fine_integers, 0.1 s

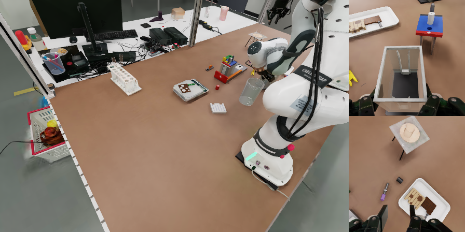R 489 -247 311, 7 -35 -93, -64 -74 23, 39. L 270 13 82, -19 -72 -67, -96 26 -1, 67. Camera 4 1103 672, 47 -47 -75, -64 -76 8
48868,-24728,31054,26576,-9369,2702,3924,26993,1299,8170,14549,-19135,6546,6733

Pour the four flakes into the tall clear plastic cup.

48895,-24718,31045,26598,-9370,2684,3979,28018,1960,7085,15115,-18804,6668,2747
